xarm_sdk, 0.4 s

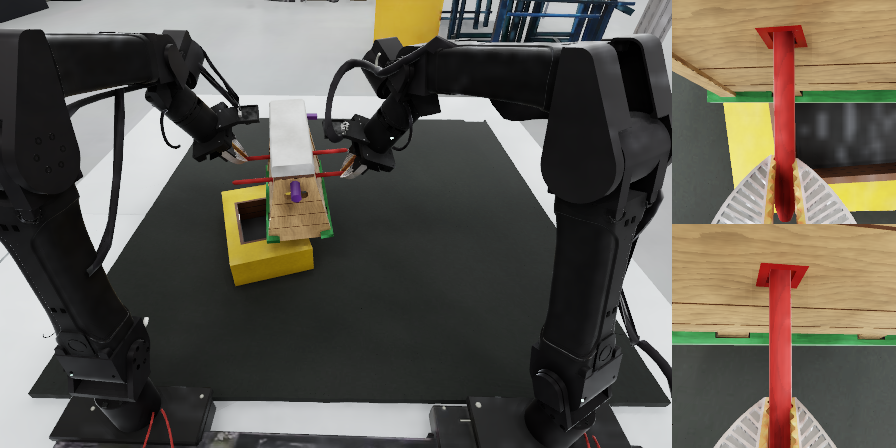R 368 -4 201, 20 51 -83, 93 17 33, 7. L 398 201 209, 39 -40 -83, -92 -18 -34, 7. Camera -208 -4 563, 76 3 -65, 4 -100 0
right.set_servo_cartesian([368.3, -4.3, 200.9, 158.4, -26.2, 110.1])
right.set_gripper_position(64)
left.set_servo_cartesian([398.3, 200.9, 209.5, -157.7, -25.8, -89.1])
left.set_gripper_position(65)

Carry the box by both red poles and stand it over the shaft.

right.set_servo_cartesian([381.7, 41.9, 206.3, 158.6, -25.2, 115.8])
right.set_gripper_position(0)
left.set_servo_cartesian([395.5, 250.3, 207.0, -157.7, -25.2, -84.1])
left.set_gripper_position(0)
